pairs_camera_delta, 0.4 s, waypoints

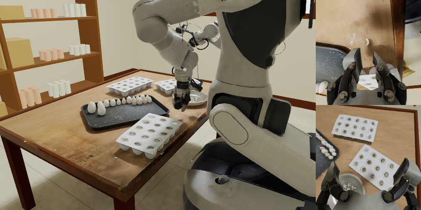R 113 -320 1409, -77 36 52, 40 -36 84, 126. L 113 20 1111, -1 92 40, 61 32 -72, 23. Camera 509, 0 -92 -39

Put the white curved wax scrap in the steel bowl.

L: position x=+1 y=+41 z=+18 rotation rx=+0.0 ry=+0.3 rz=+0.0 grip=-1
